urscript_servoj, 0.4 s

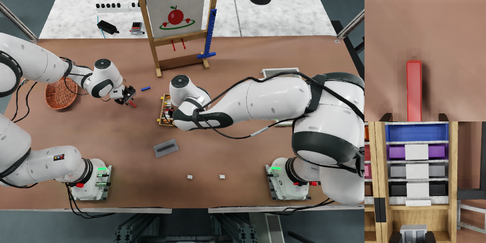R joints 73 29 -11 -109 12 138 60, 282 39 80, -4 1 -100, -9 -100 -1, 23. L joints 13 20 -27 -142 27 159 90, 443 381 15, 0 0 -100, -78 63 0, 45. Camera -58 18 928, 36 1 -93, 0 -100 -1
servoj([1.2738, 0.5101, -0.2006, -1.8953, 0.2156, 2.4004, 1.0508]) # right
rq_move(188) # right
servoj([0.2268, 0.3573, -0.4718, -2.4866, 0.4730, 2.7770, 1.5711]) # left
rq_move(127) # left

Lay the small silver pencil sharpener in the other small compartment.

servoj([1.3064, 0.5341, -0.2216, -1.8997, 0.1867, 2.4388, 1.1157]) # right
rq_move(255) # right
rq_move(129) # left
